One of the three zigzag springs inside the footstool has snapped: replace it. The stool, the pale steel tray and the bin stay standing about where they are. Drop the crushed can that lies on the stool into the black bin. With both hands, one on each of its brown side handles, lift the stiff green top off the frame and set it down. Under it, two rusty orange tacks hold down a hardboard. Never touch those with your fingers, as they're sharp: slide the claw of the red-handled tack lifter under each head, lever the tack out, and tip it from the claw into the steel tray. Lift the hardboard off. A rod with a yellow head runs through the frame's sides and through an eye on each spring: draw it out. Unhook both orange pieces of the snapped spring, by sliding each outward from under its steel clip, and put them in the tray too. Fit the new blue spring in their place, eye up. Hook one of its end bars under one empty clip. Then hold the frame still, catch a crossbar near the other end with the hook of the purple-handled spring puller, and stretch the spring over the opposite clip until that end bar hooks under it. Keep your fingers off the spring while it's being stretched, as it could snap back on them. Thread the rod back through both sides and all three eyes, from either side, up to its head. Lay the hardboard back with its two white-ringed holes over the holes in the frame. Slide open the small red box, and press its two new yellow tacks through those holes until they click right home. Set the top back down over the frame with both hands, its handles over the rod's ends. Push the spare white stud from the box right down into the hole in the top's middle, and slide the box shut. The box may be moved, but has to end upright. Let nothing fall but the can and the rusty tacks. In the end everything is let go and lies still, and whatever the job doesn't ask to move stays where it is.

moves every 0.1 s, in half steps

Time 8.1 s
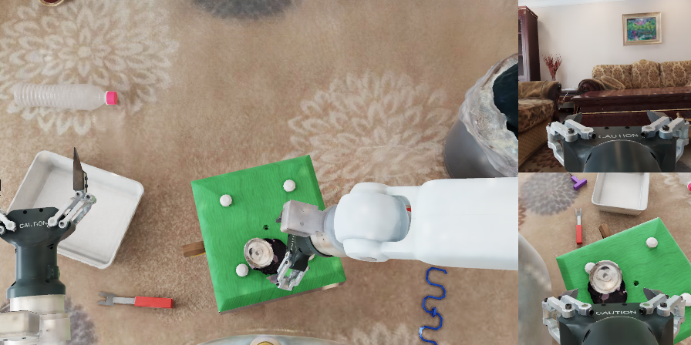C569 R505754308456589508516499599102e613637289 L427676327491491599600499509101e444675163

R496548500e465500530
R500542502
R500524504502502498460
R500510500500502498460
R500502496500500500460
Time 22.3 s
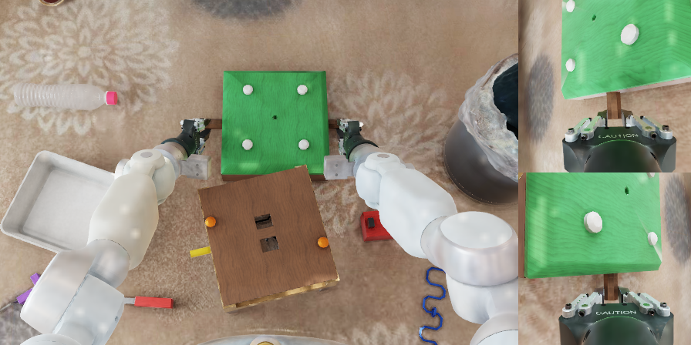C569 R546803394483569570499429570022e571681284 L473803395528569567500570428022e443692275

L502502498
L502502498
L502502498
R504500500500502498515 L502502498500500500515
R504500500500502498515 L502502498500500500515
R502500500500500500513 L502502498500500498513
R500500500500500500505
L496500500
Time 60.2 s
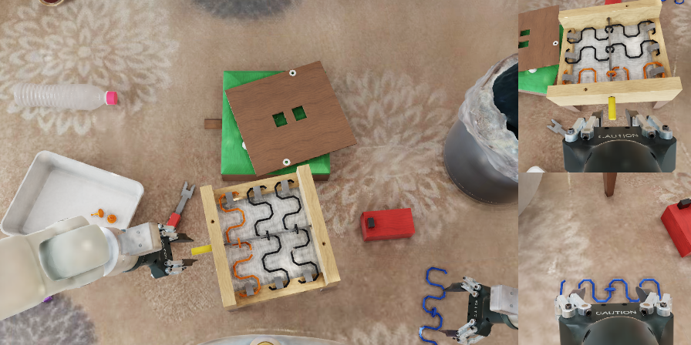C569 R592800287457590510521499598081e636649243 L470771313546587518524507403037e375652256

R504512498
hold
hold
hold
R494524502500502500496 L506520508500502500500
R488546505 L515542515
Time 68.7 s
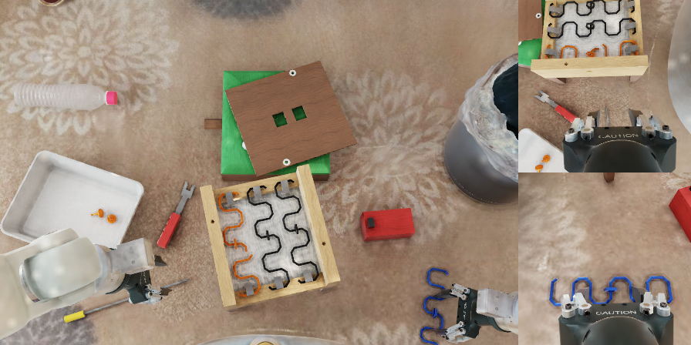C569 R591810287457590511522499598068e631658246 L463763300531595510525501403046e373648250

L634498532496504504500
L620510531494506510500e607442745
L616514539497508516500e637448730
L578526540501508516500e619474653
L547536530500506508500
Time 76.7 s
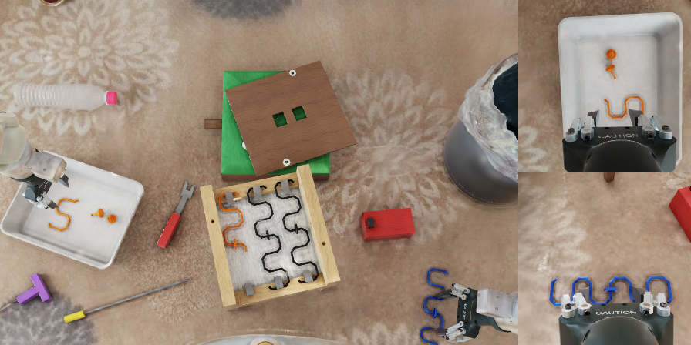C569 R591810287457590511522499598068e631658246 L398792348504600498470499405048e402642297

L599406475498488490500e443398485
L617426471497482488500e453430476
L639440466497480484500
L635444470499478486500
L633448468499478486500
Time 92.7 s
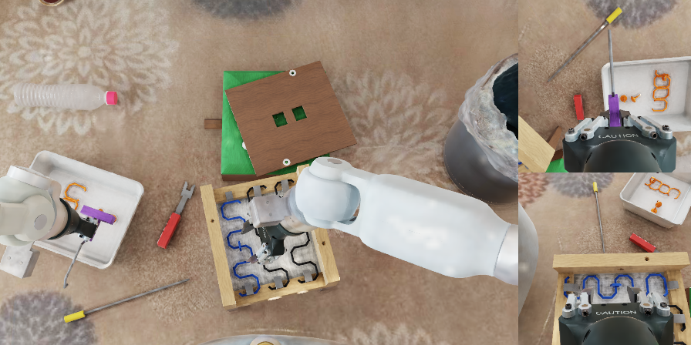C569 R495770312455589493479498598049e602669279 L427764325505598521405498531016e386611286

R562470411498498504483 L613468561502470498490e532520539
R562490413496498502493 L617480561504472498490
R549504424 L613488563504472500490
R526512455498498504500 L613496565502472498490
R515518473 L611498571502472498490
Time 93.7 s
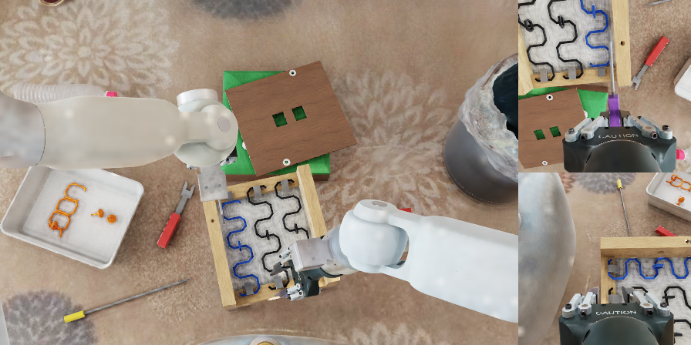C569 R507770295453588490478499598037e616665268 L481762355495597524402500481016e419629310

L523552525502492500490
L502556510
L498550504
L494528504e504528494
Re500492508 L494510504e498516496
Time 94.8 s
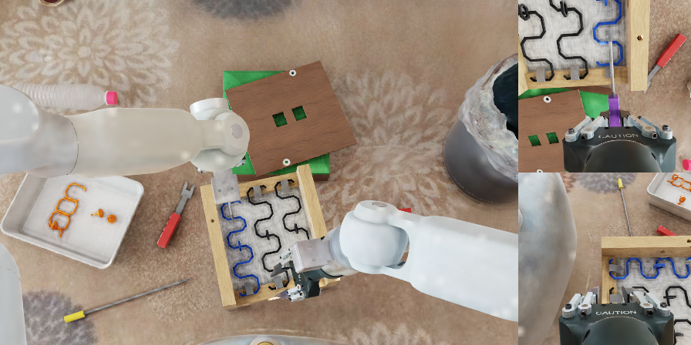C569 R507770295453588490478499597037e616664269 L483773357494597524402500478016e425638310

hold
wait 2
R494524498 L504512498
R490548496502502498500 L508524498
R488550491 L508526498
R490538490 L506522500
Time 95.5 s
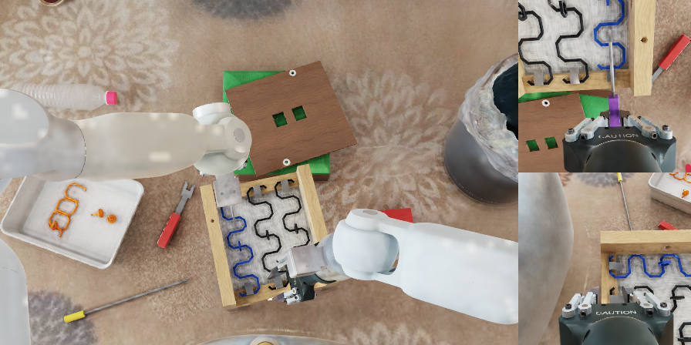C569 R506778295454588492479498598037e613668269 L484777357494597524402500478016e426641310

R492530498 L500520500
R492530496 L502520498
R494518494498498500463 L502512500
R496506494498498500463 L502504500e500510496
R496500500500500500473 Le498508496
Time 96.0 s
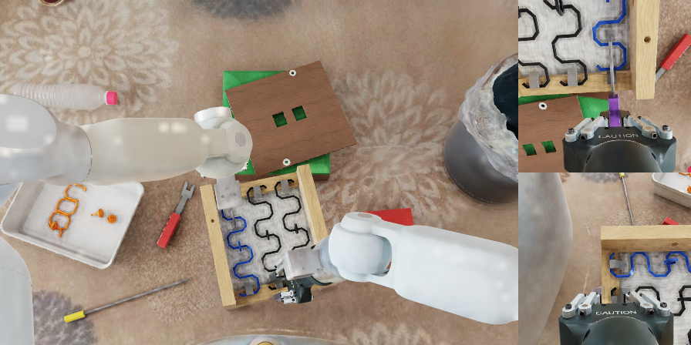C569 R505782294454588491478499598028e611670269 L484779357494597524402499478016e427644309

R496500500500500500473
R496500500500500500473
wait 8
L498500508
L497500514
R496500498 L497498520
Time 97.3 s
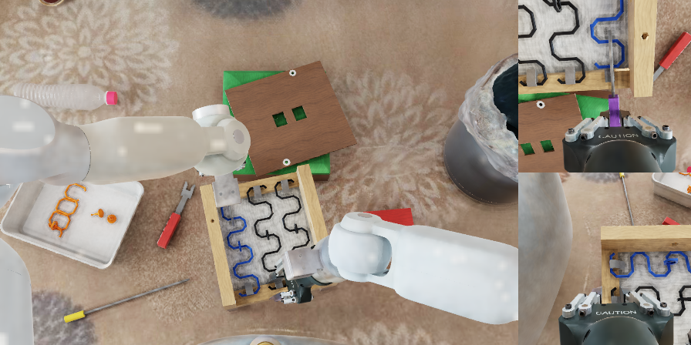C569 R505782294454588491478499598028e611670269 L483780358494597524402499478016e427644309

R496500496 L501498520
R496500494 L501492522
R496500492 L497488524
R495500488 L497484526
R495500484 L495484530
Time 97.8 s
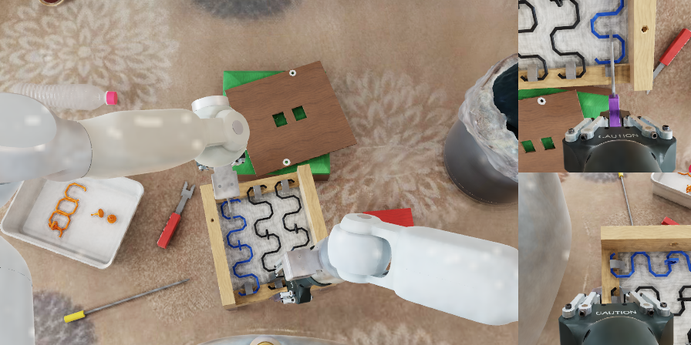C569 R505782294454588491479499598028e611670269 L483779360494597523402499479016e428643309

R495500480 L494482536e496504498
R495500476 L492482542e496506496
R495500470 L486486549
R494500464 L480486553506496502490
R492500460 L482486555506498502490
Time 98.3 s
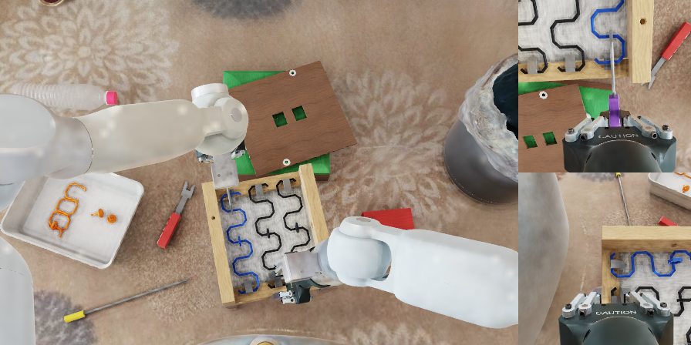C569 R505782295454589494480496598028e611670268 L483778363495598521402499480016e428644309

R492500456494496502490 L484486555506496502490
R492500454494496502490 L481486557506496502490
R492500454494496502490 L480486555506496502490
R492500454492496502490 L480486549508494502490e498506498
R492500456492496500490 L484486541508496502490e494504496
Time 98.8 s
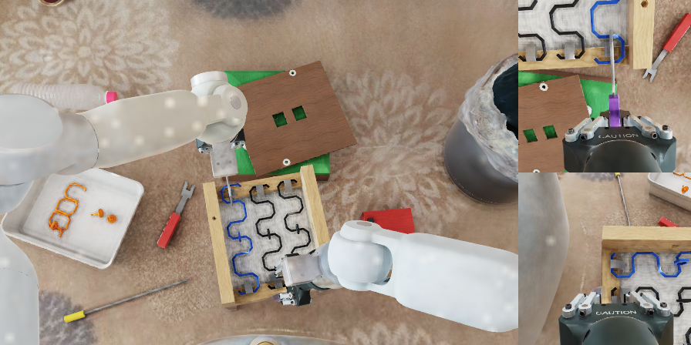C569 R505782295454589495480495598029e612671268 L483778368496598520402500480016e430645309

R492500456492496500490 L482486537508496502490
R490500456492496502490 L480484539508496502490
R490500456492496502490 L480484539508496504490
R490500456492496502490 L480484539508496504490
R490500456492496502490 L482484539508496502490
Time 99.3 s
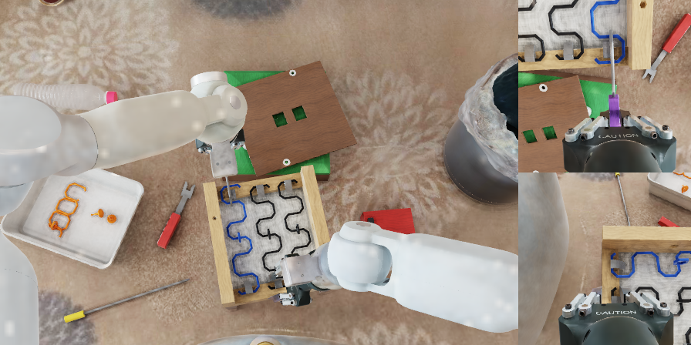C569 R505782294454589496481495598029e612671268 L483778367496598520402500481016e429646309

R492500456492496502490 L482484539508496502490
R492500456492494502490 L482484539508496504490
R492500456492494502490e498498504 L480484539508496504490
R492500456492496500490 L482484539508496502490
R492500458490496500490 L482484537508496502490
R490500458490496502490 L480484537508496502490
R492502456492494502490 L480484539508496504490
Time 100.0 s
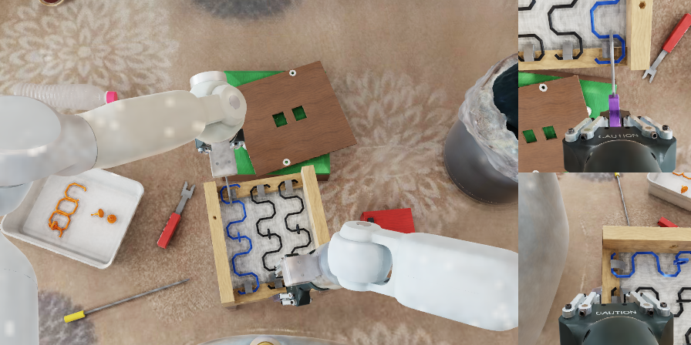C569 R505782295454589496481495598029e612670268 L483778367496598520402500481016e429646309

R492502456492494500490 L482484537508496504490
R492502456492496500490 L484484537508496502490
R492502456492496500490 L484484539508496502490
R492500456492496502490 L484484539508496502490
R492500456492496502490 L482484537508496502490
R492500456492494502490 L482484537508496504490
R492500456490494500490 L482484537508496504490
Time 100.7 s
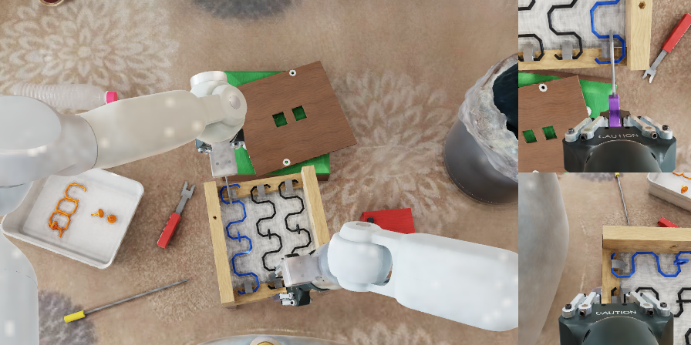C569 R505782294454589496480495598029e612670268 L483778367495598520402499481016e429646309

R492500456490496500490 L484484539508496502490
R492502456492496502490 L484484539508496502490
R492502456492496502490 L484484537508496502490
R492502456492496502490 L482484537508496502490
R492502456492496500490 L482484537508496504490
R492502456492496500490 L482484537508496504490
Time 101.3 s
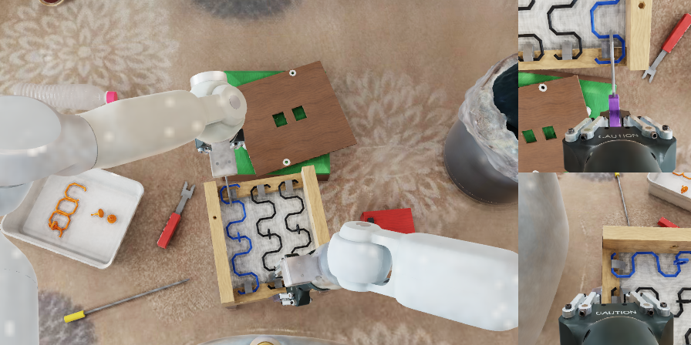C569 R504782295454589496481495598029e612670268 L483778367495598520402499481016e429646309

R492502456492496502490 L484484539508496502490
R492502456490494502490 L484484539508496502490
R492500456490494502490 L484484537508496502490
R494500456492496500490 L482484537508496502490
R492502456492496500490 L482484539508496502490
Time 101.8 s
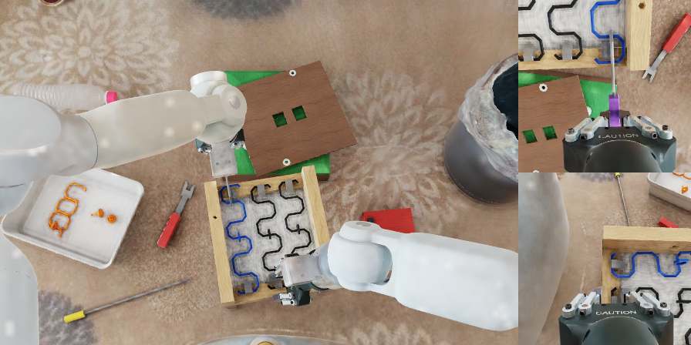C569 R504782295454589496480495598029e612670268 L483778367496598520402500481015e429646309

R492502456492496500490 L482484537508496504490
R492502456492496502490 L482484537508496504490
R492502456492496502490 L484484539508496502490
R492502456490494500490 L484484539508496502490
R492500456490494500490 L484484539508496502490
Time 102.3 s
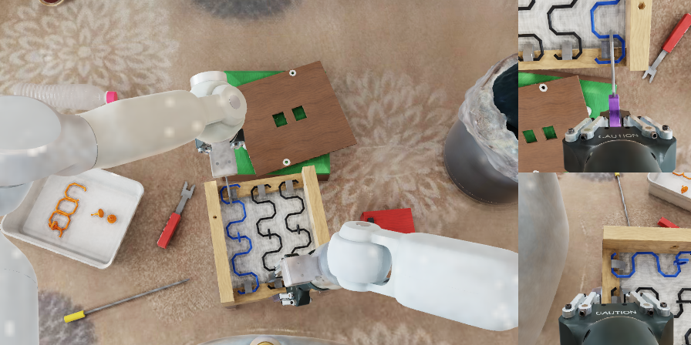C569 R504782295454589496481495598029e612670268 L483778367496598520402500481016e429646309

R492502456492496502490 L482484537508496502490
R492502456492496502490 L482484537508496504490
R494502456492496502490 L482484537508496504490
R494500456490496500490 L484484539508496502490
R494500456490496500490 L484484539508496502490
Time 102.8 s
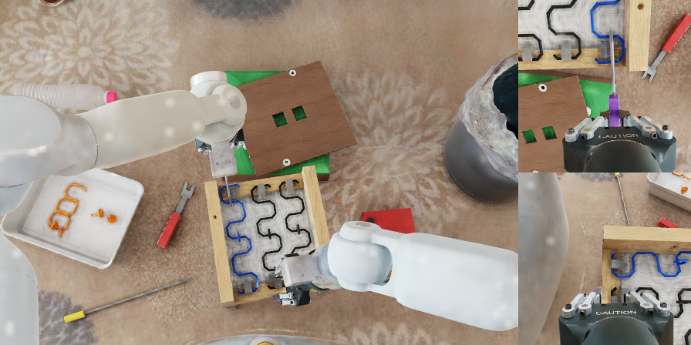C569 R504782295454589496481495598029e612670268 L483778367496598520402499481016e429646309

R494500456492496500490 L484484539508496502490
R492500456492496500490 L482484539508496502490
R492502456492494502490 L482484539508496504490
R492502456492494502490 L482484539508496504490
R492502456492496502490 L484484537508496502490
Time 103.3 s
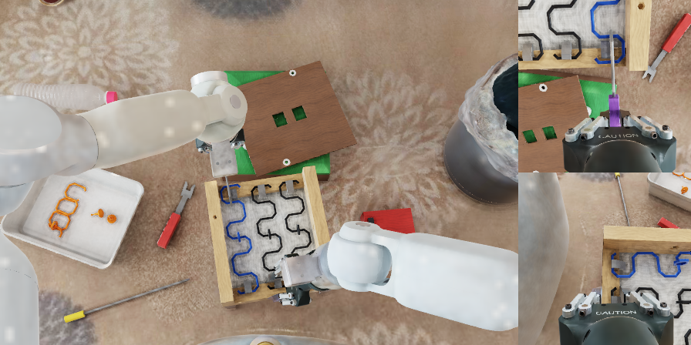C569 R504782294454589496480494598029e612670268 L483778367495598520402499481016e430646309

R494502456490496500490 L482486537508496502490
R494502456490496500490 L486486543508496502490
R494500456490496500490 L490484547508496504490
R494502456492496500490 L490484545508494504490
R494502456492496500490 L488486539508494502490
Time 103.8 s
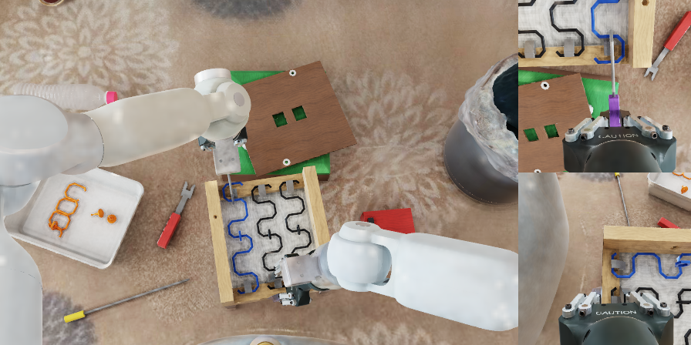C569 R504782294454589496481494598029e612670268 L484778368495598520402499481016e431646309

R494502456490496500490 L484486539508496502490
R494502456490496502490 L484484539508496502490
R494502456490496502490 L484484539508496502490
R494502456492494500490 L484484539508496502490
R494502456492494500490 L484484539508496502490
R494502456492496500490 L484484539508496502490
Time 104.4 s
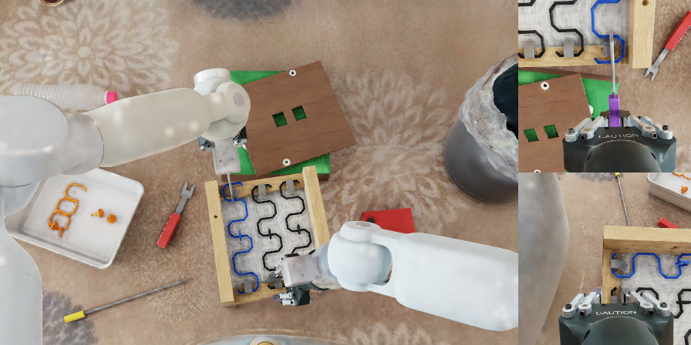C569 R504782295454589496480494598029e612670268 L484778368495598520402499481015e431647309

R492500456490496500490 L484484539508496502490
R492500456490496500490 L484484539508496502490
R492502456490496502490 L484492537508496502490
R492502456492496502490 L484500537508496502490
R494502456492496500490 L484506537508496502490
R494502456492496500490 L484508537508496504490
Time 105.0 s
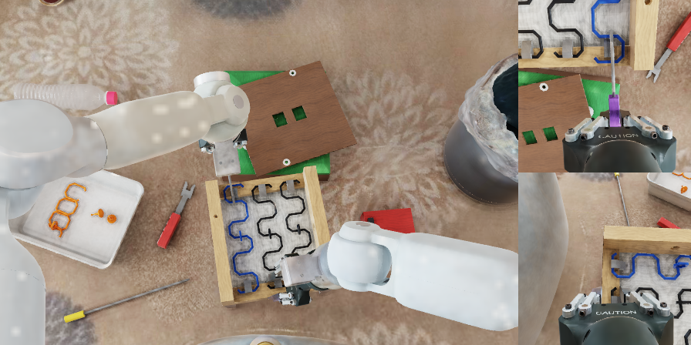C569 R504782295454589496481494598029e612670268 L484781369496598520402500480016e432648309

R492500454490494500490 L482498537508496504490
R492500454490494502490 L482490537508496504490
R492502456490496502490 L481488527508496502490
R492502456492496502490 L483488517508496502490e480502495
R494502462492496500490 L484488509508496502490e476504493
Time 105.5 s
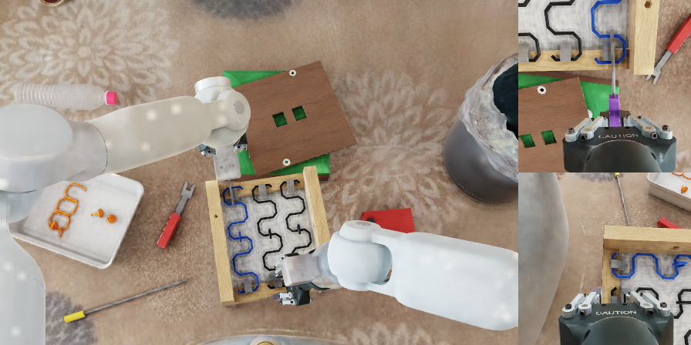C569 R504782295454589496480495598029e612670269 L484782367495598520402499480016e431649308

R495502470492496500490 L488488507508496502490
R497502480492496500490 L488488507508498502490
R497500488492496502490 L490488500
R498500494494496502490 L492490492
R500500502 L497494484
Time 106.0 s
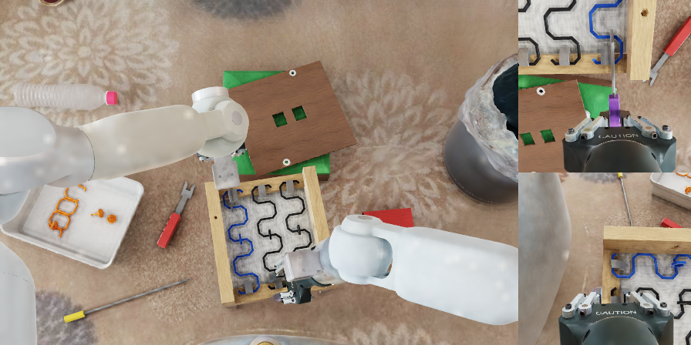C569 R505782294453588492479498598029e611670270 L483780365495597524402500479016e427649307

L501496478
L501498476
L499482488
L498464496e480490497
L500458502e480488497
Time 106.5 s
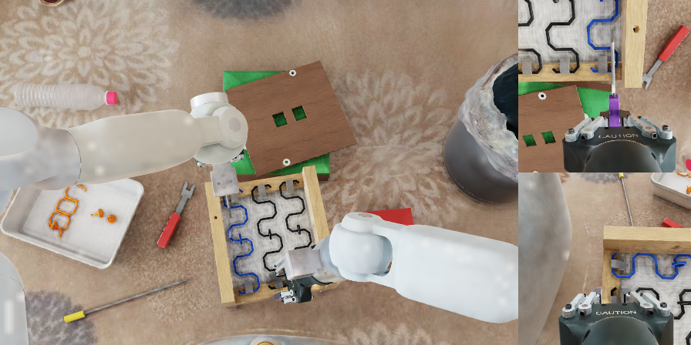C569 R505782294453588491478499598029e611669270 L482776361494597524402499479016e423647307

L506460502
L506476500
L502492502
hold
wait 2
R498500498500500500514 L496470498
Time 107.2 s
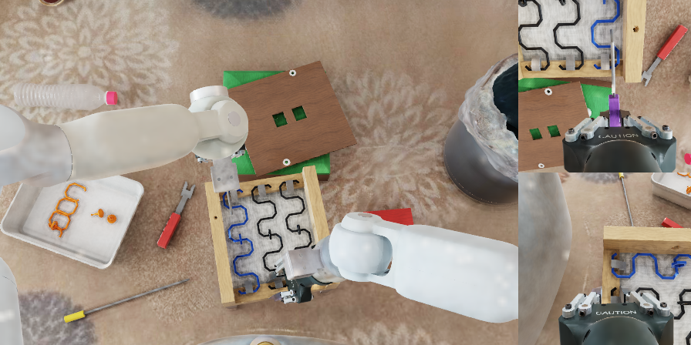C569 R505782294453588491478499598029e611669270 L483771361494597524402500479016e421645307

R498500498500500500510 L494440496
R498500498500500500508 L479438489
L461456474500502500490
L422482452498504500490
L403494442498508500490
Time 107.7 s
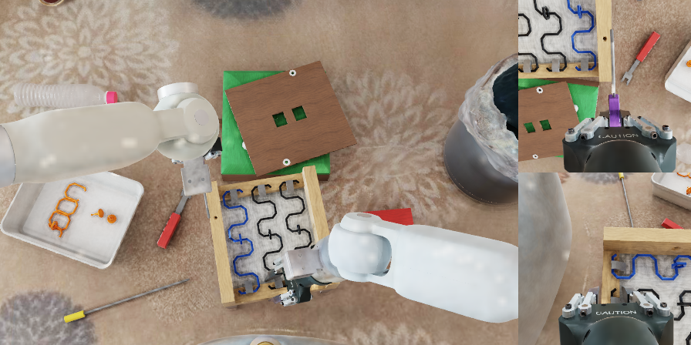C569 R504782294453588491478498598037e611669270 L470760355494597524402499480016e406636301

R504476500 L391504431496508500490e401488432
R508450502 L399502431498506498490e407492426
R510432508 L399504431498504498490
R512430509 L399504429498508500490
R537444522502502498472 L395508433498508500490
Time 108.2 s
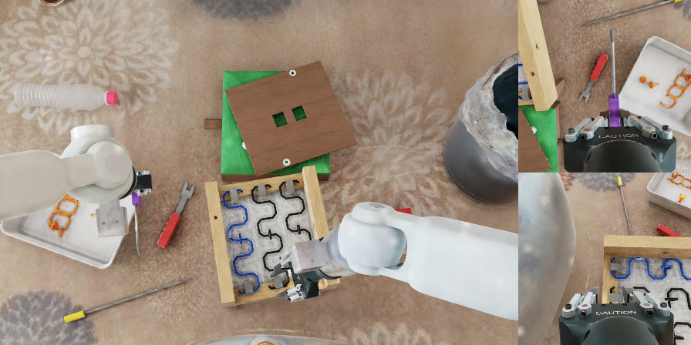C569 R508770295454588491478499598033e617663269 L441762338496597523401499487016e383632282

R558456537502504494472 L395512433498506498490
R585466556502506492481 L395520435498504500490e444492410
R597468566502506492495 L395528435496504500490e452498412
R607472571502506490500 L401538436496504498490
R607472573504506490500 L395544443498504500490
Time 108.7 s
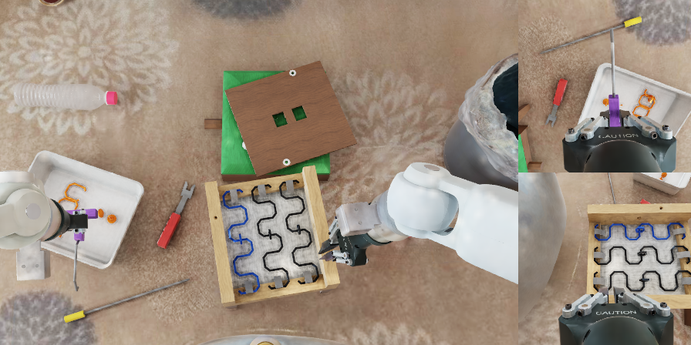C569 R528763307460591493482500598010e625652267 L417767324498598522400500492016e371629263

R607490573504508490500 L393554441
R609510571504508490500 L393560441498504502490
R605540565502506490500e502506492 L393562443
R603558561502506490500e492520498 L391562443498504502490
R595574554500508492500 L391564443
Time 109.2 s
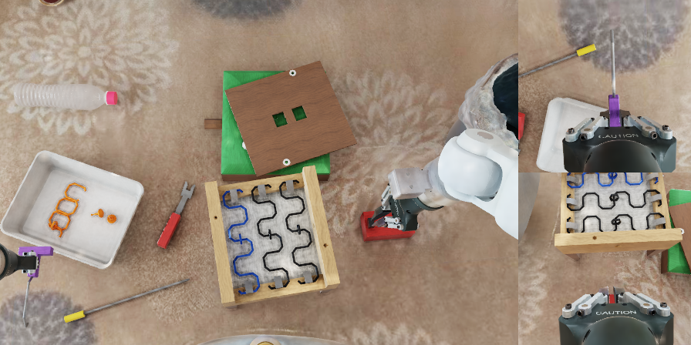C569 R556769326468595497487499599010e626650266 L389783308500598521400500497016e369630255

R590578552500508492500 L391566445498504502490e502526490
R576578545500506492500 L418578456e510546508
R564576533500504494500 L445586472
R535564516 L479580489
R518554503 L486570493
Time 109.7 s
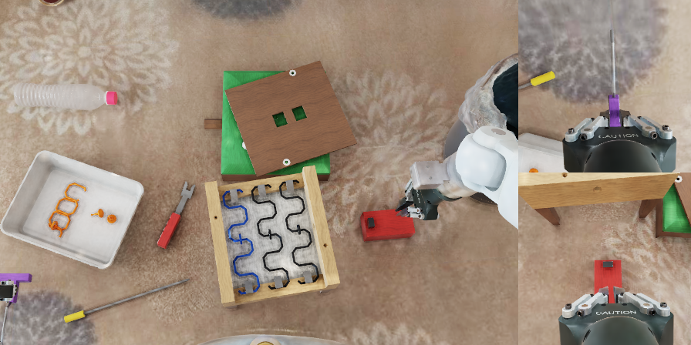C569 R571787334472596499490499600010e620657270 L375803299500598520400500498016e372641258

R502530498 L494550498
R502510498 L496534500
L496516502
L500506502
L500500506
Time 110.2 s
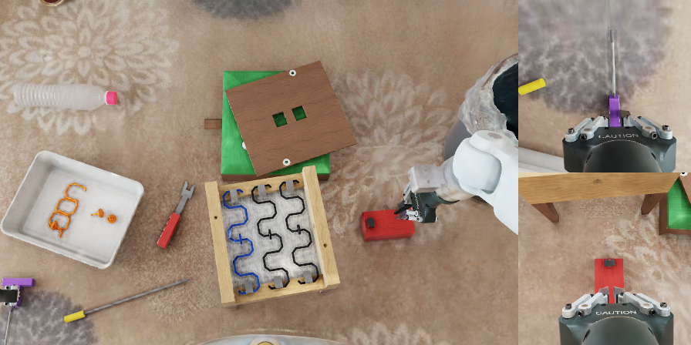C569 R571790334472596498490499600010e619659271 L374809298499598519400499499016e375647261

L502500506
L504500504
L504500504
L504500504
L502500504
L502500502
hold
L500500500500500500524
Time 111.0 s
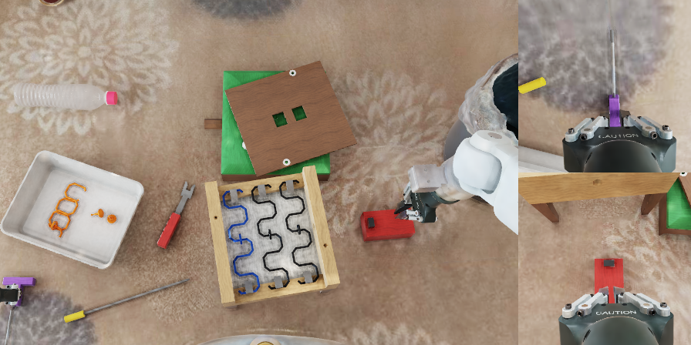C569 R571790334472596498490499600010e619659271 L375809299499598520400499499017e375647261

L500500500500500500524
L500500500500500500520
L500500500500500500506
hold
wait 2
L500472500
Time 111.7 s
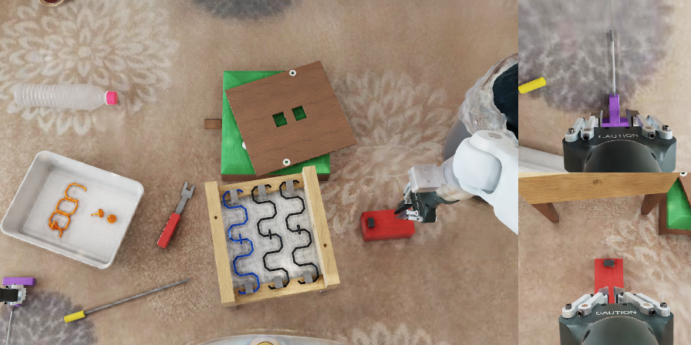C569 R571790334472596498490499600010e619659271 L375808299499598520400500499038e375646261

L500442500
L506444494496488496500
L517462487492478490500
L533476486487456481500
L535482484483438477500
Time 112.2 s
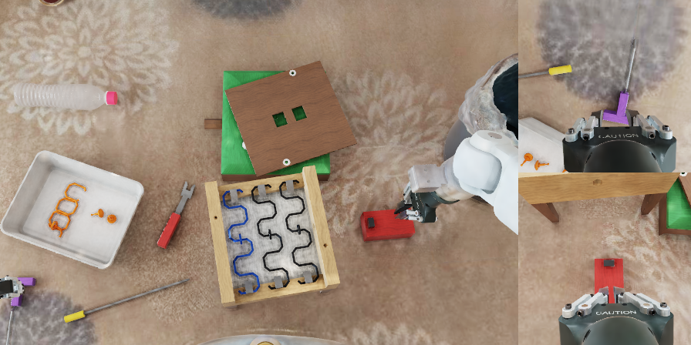C569 R571790334472596498490499600010e619659271 L378798297504599514403507479038e370638256

L537486482481432475500
L539486476481428473500
L535484476479428473500e493504472
L533484474479428473500e493504472
L533494478481426473500
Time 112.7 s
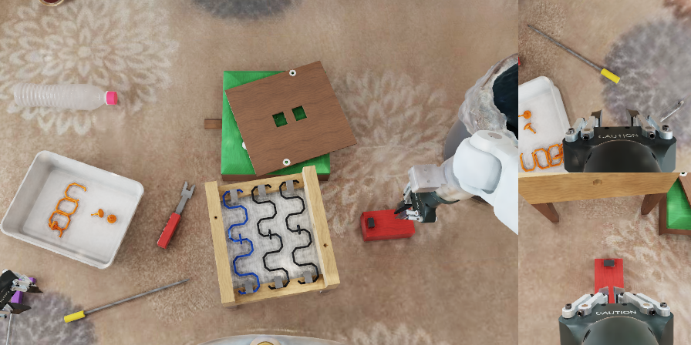C569 R571790334472596498490499600010e619659271 L390794294524597505442519420038e369639252

L535504472479426471500
L535518472477428473500
L537528474479428473500
L535530474481436475500
L527530473481444479500
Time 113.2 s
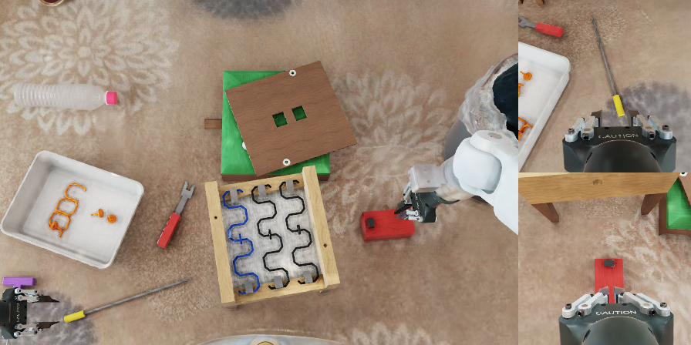C569 R571790334472596498490499600010e619659271 L400799288546588512516505401038e371646250

L519520483487458485500e505530480
L513514485491474488500e503522478
L502506494496486494500
hold
hold
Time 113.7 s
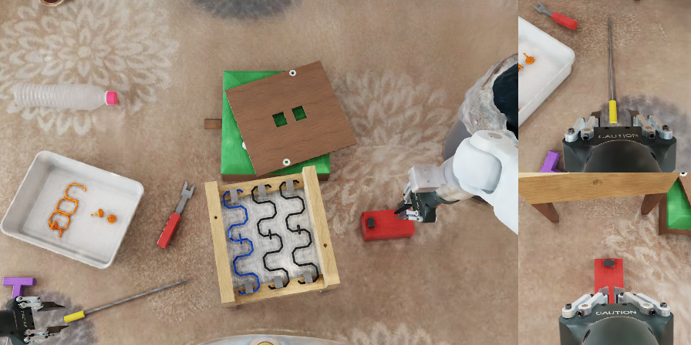C569 R571790334472596498490499600010e618659271 L402802286549586516533498406038e372651248

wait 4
R468506497 L502520504
R434512493 L506540510
R411516488 L512544507
R415518488 L508536506
R453532490 L500520502500500502461
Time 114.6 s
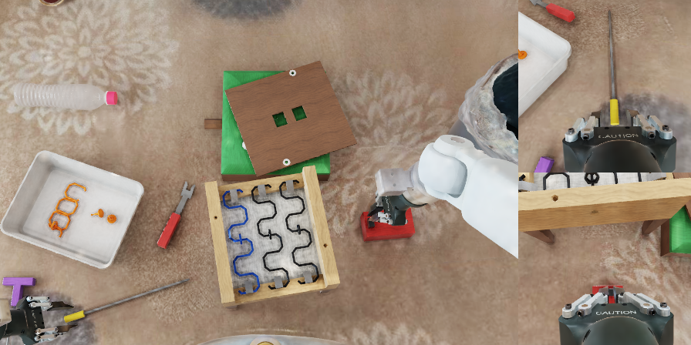C569 R558792334472596499491499600010e614663274 L404809287550585515533498406038e376658250

R480542493 L498506502502500502461
R518534495 L498500500502500502473
R534520500 L498500498500500500487
R550508504 L498500498498500500487
R564504503e515500483 L498500500500500500488e497504488
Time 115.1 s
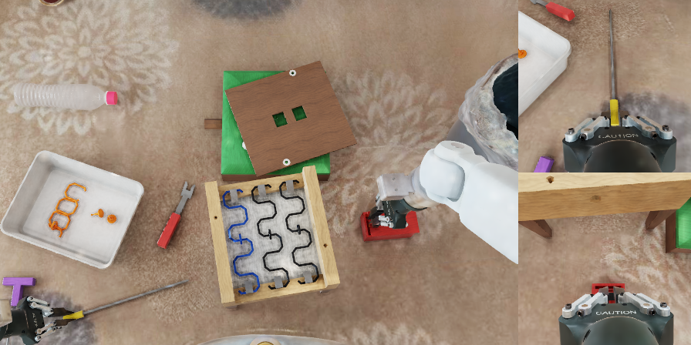C569 R561798333471596498489499599010e611665274 L404810287549586516533499406012e376658250

R574504503e517500481 Le497504486
R568504503
R566502503
R568502505
R562500505
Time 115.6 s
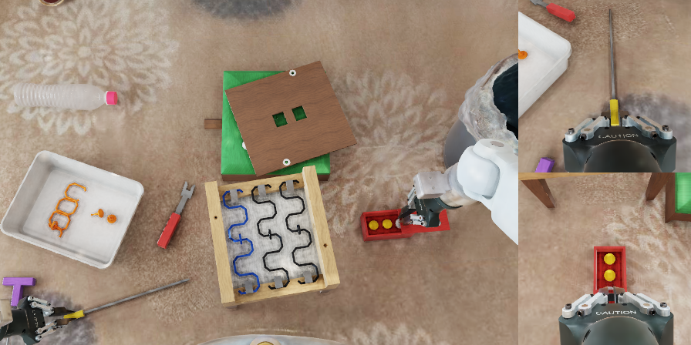C569 R577799334472596498490499599010e614665271 L404810287549585516533499406012e376659249

R556500505
R508490502
R468480497
R428478495500498506523
R414480494500498510523
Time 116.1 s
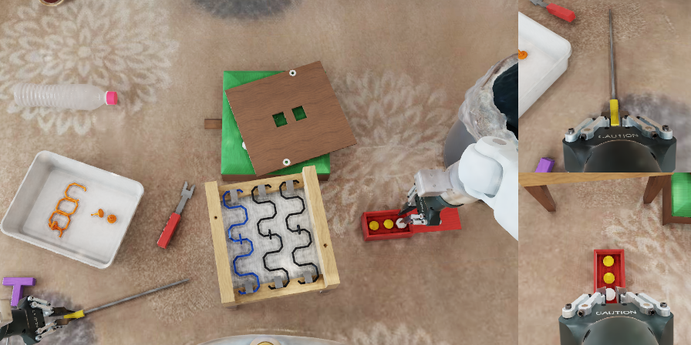C569 R573796334471596498490499600022e616663271 L404810287549585516533499406012e376659248

R430488493500500508516
R440494493500500506505
R468498493
R486500497e496510494
R496500498e498510494
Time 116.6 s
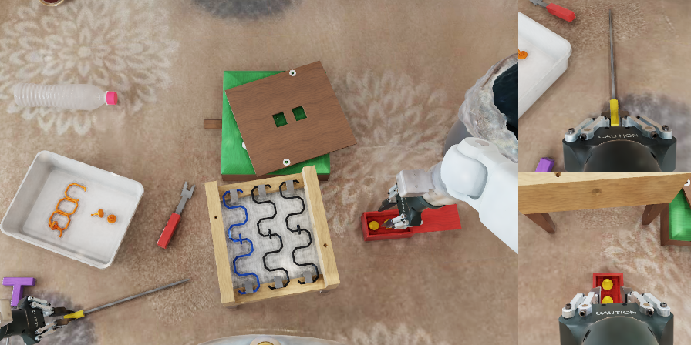C569 R564794334468595499490498600032e615665270 L404810287549585516533499406012e376659248

R494502496
R496500498
R496500496
hold
hold
